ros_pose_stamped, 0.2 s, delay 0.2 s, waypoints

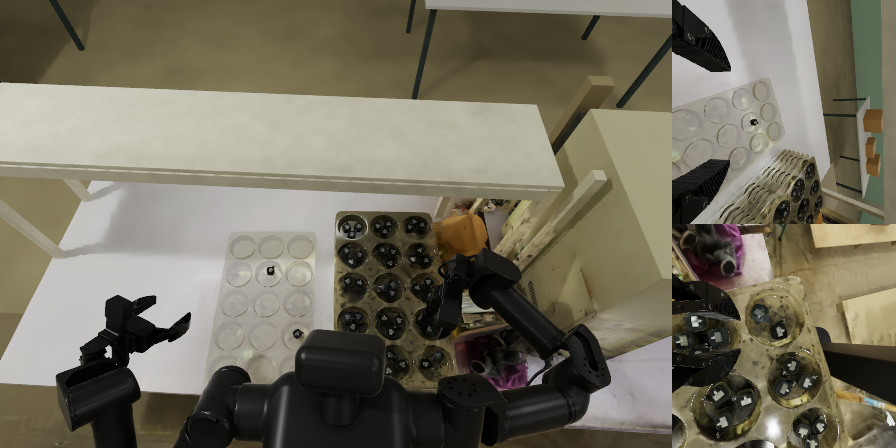R 267 -267 271, -35 9 -93, 27 96 -1, 37. L 262 445 389, 76 -31 -56, -37 -93 2, 105. Camera -86 7 1371, 54 2 -84, 5 -100 1
right_pose: {position: {x: 0.2671, y: -0.2668, z: 0.2715}, orientation: {x: -0.136, y: -0.974, z: -0.021, w: 0.182}}
right_gripper: {position: 0.0368}
left_pose: {position: {x: 0.2625, y: 0.4453, z: 0.3889}, orientation: {x: 0.870, y: -0.159, z: 0.457, w: 0.097}}
left_gripper: {position: 0.1052}

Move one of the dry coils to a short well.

right_pose: {position: {x: 0.2823, y: -0.2697, z: 0.2658}, orientation: {x: -0.078, y: -0.980, z: -0.010, w: 0.181}}
right_gripper: {position: 0.0370}
